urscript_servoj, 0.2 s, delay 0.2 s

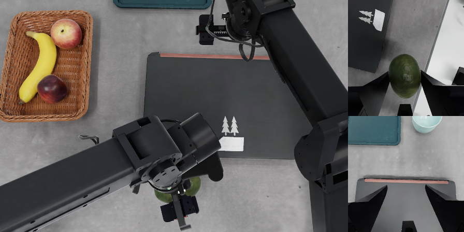R joints 19 130 128 -61 9 17, 522 -151 134, 45 0 -89, 0 -100 0, 84. L joints -60 102 90 -66 2 17, 186 -22 131, 5 -18 -98, -97 -23 -1, 58. Camera -3 -4 848, 42 -2 -91, -1 -100 1
servoj([0.3381, 2.2668, 2.2360, -1.0691, 0.1623, 0.3004]) # right
rq_move(12) # right
servoj([-1.0497, 1.7852, 1.5753, -1.1560, 0.0332, 0.3020]) # left
rq_move(86) # left

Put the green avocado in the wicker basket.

rq_move(11) # right
servoj([-0.9710, 1.7645, 1.5545, -1.1497, 0.0462, 0.3165]) # left
rq_move(125) # left
